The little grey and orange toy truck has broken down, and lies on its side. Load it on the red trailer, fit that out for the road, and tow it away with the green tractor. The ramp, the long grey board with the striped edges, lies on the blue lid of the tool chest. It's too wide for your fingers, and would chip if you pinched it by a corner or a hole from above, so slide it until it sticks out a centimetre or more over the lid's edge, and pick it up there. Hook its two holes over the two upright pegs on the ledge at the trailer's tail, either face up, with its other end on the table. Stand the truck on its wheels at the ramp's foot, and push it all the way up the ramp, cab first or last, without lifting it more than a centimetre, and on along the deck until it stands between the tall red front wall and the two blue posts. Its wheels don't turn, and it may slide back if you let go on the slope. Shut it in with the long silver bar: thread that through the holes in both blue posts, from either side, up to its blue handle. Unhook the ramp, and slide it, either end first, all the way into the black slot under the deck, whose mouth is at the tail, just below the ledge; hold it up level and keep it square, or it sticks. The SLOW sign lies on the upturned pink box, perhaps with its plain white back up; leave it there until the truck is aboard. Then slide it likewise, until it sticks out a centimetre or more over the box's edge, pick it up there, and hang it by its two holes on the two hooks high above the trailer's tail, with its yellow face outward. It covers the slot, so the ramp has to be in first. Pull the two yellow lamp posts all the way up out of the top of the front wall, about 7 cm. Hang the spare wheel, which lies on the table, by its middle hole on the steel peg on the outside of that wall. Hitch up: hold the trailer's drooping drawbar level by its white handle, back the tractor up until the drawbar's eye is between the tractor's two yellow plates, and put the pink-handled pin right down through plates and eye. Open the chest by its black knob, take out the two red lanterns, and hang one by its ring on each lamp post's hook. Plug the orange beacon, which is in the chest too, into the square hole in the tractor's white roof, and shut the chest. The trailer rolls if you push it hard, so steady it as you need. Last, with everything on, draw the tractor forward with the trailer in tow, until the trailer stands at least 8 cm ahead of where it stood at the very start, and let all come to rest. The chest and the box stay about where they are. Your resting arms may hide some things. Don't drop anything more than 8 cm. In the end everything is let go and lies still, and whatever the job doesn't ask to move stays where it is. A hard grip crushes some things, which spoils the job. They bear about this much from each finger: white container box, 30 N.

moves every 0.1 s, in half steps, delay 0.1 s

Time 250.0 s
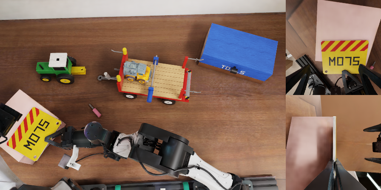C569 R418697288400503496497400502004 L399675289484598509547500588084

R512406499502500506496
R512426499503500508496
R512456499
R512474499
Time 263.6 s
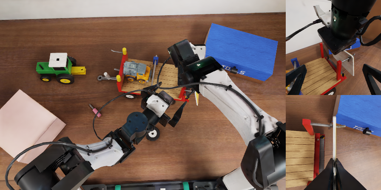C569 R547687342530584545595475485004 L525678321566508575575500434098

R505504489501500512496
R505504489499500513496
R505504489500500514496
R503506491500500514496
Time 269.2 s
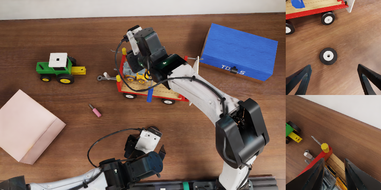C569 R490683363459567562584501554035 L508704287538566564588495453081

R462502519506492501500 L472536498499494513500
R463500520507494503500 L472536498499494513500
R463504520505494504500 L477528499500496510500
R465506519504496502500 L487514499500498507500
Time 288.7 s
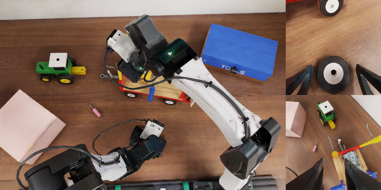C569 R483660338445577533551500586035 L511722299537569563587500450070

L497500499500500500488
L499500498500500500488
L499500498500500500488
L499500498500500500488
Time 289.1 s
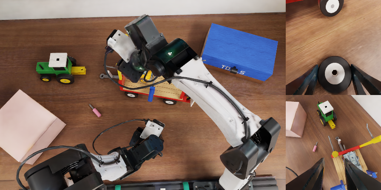C569 R483660338445577533551500586035 L511722299536569563587500450056

L499500498500500500494
L499500498500500500494
L499500498500500500494
L499500498500500500504
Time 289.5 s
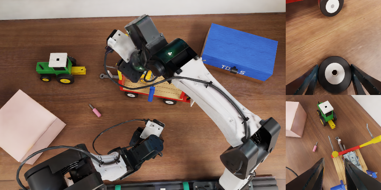C569 R483660338445577533551500586035 L511722299536569563587500450055

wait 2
R529500504498510501500 L499486498
R560500510497522499500 L499470498
R559498505497522499500 L501470502
R572478506503528501500 L517454510504500495500
R581470505503530501500 L525444515504500492500
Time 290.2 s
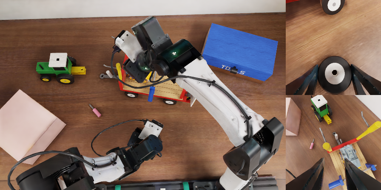C569 R490663339450579534559503581035 L508721297534571561586502450055

R584474506503532501500 L531434520508500490500
R591478508502534499500 L550422531511500485500
R594486506501536497500 L559418540513500484500
R588486505501534497500 L559422540513500487500
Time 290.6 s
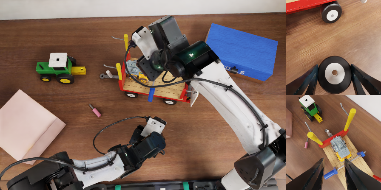C569 R502661341456579541571503570035 L513713300536569563586500450055

R593488505501536497500 L552422547514498488500
R594488503501536497500 L542424554514494488500
R589488502501534497500 L534428557512492489500
R592488503499534496500 L520436564512490492500
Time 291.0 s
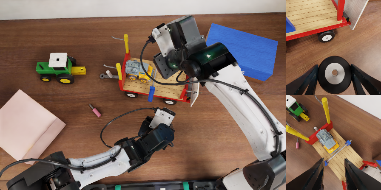C569 R514661343464580547581503558035 L520704306540564566587497450055

R595488501498536497500 L509444569511488495500
R590490501499534496500 L505452567509488496500
R588490501501534497500 L504452570509488496500
R587490499501534497500 L504448577508486494500
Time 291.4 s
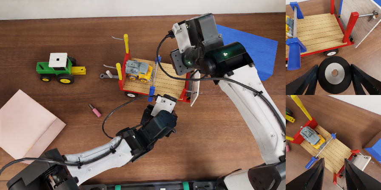C569 R527661345473582551590502544035 L521696315538560571590496456055

R573490496501528497500 L505454564508488494500
R547490494501518497500 L501452565508490494500
R525490490501508497500 L496450568509488496500
R515490490 L495454564508490497500
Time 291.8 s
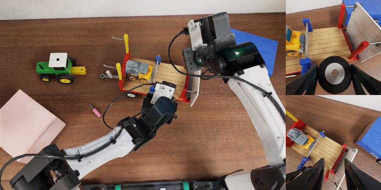C569 R536661346480583552595502532035 L520689326534556576593494463055

R513488491503504498500 L494450565509490496500
R512488492504504499500 L490448567509490496500
R512488492504504499500 L491452564508490494500
R512490492 L489448566508490494500
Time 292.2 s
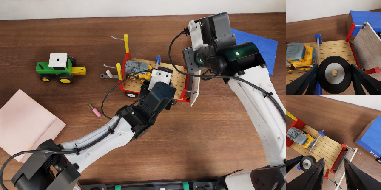C569 R536660345481583553595502532035 L517682336530552580595493469055

R508494494 L486448568509490496500
R503500498 L481442576509488496500
L488452557508492497500
L484450555508492497500
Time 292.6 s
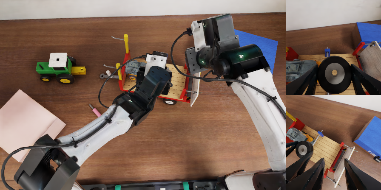C569 R538659344482582554595501531035 L513675346525549584597492476055

L481448557509492496500
L472438570511490495500
L481450554508492497500
L484448552508492497500
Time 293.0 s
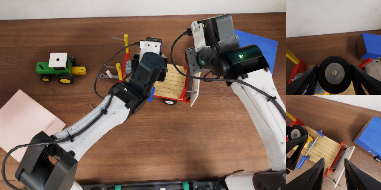C569 R538659344482582554595501531035 L509669353521545587598491481055

L484444555507490495500
L476438560508488494500
L468434563508484490500
L462436562505482489500
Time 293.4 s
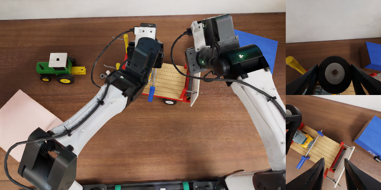C569 R538659344482582554595501531035 L505661362516543589599490487055

L468448553502484489500
L460452551503482486500
L452456554501480484500
L459464547501482484500
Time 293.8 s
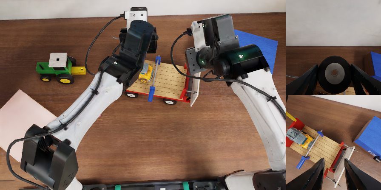C569 R538659344482582554595501531035 L498654370509543590599486496055

L454486546496484483500
L450508544488488482500
L458512538488490482500
L455518538484492480500
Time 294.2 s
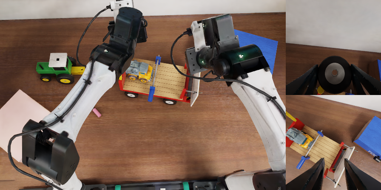C569 R538659344482582554595501531035 L488655376504548588598481507055

L454522536481494476500
L463514535485494479500
L457518532484492477500
L454522529480490475500
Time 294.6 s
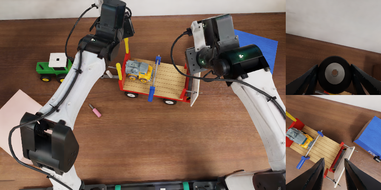C569 R538659344482582554595501530035 L479661379503558581596474514055

L462516526484492477500
L452518525482488474500
L448522519477486470500
L465510516485490474500
